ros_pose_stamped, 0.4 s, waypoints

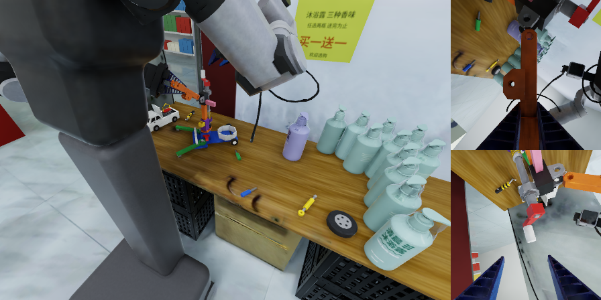R 438 -48 347, 9 75 -66, -91 33 24, 59. L 272 -2 297, 31 -89 -32, 63 -6 77, 22. Camera -279 -440 585, 69 33 -64, 44 -90 1
right_pose: {position: {x: 0.4383, y: -0.0483, z: 0.3474}, orientation: {x: -0.484, y: 0.771, z: 0.321, w: 0.262}}
right_gripper: {position: 0.0593}
left_pose: {position: {x: 0.2716, y: -0.0022, z: 0.2973}, orientation: {x: 0.724, y: 0.370, z: -0.081, w: 0.576}}
left_gripper: {position: 0.0215}

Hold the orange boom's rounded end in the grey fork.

right_gripper: {position: 0.0604}
left_pose: {position: {x: 0.2739, y: -0.0037, z: 0.2961}, orientation: {x: 0.724, y: 0.369, z: -0.084, w: 0.576}}
left_gripper: {position: 0.0000}
